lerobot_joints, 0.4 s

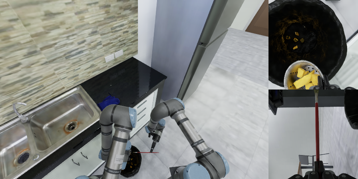R joints -73 -174 -88 -98 139 -90, 264 -151 -385, -85 53 0, -1 -1 -100, 5. L joints -109 -157 -139 30 101 163, 283 117 -386, 11 16 -98, 3 99 16, 6. Camera -53 5 872, 68 -3 -73, -8 -100 -3
{"right_j1.pos": -73.3, "right_j2.pos": -174.2, "right_j3.pos": -88.3, "right_j4.pos": -97.7, "right_j5.pos": 138.8, "right_j6.pos": -89.8, "right_grip.pos": 5, "left_j1.pos": -109.2, "left_j2.pos": -157.4, "left_j3.pos": -139.2, "left_j4.pos": 29.6, "left_j5.pos": 100.7, "left_j6.pos": 162.9, "left_grip.pos": 7}

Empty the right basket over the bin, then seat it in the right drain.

{"right_j1.pos": -69.9, "right_j2.pos": -174.4, "right_j3.pos": -87.3, "right_j4.pos": -98.9, "right_j5.pos": 142.8, "right_j6.pos": -89.8, "right_grip.pos": 0, "left_j1.pos": -127.5, "left_j2.pos": -159.3, "left_j3.pos": -133.6, "left_j4.pos": 22.0, "left_j5.pos": 123.9, "left_j6.pos": 144.0, "left_grip.pos": 0}
